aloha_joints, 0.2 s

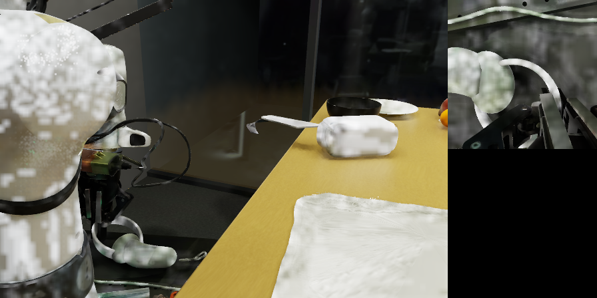R joints 62 6 32 -170 1 165 15, 263 45 -55, -18 7 -98, 21 98 3, 10. Camera -327 -229 344, 93 5 -35, 5 -100 0
[1.079, 0.112, 0.562, -2.967, 0.012, 2.875, 0.257, 0.11]

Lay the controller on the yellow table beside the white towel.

[1.077, 0.112, 0.563, -2.967, 0.015, 2.875, 0.252, 0.00]
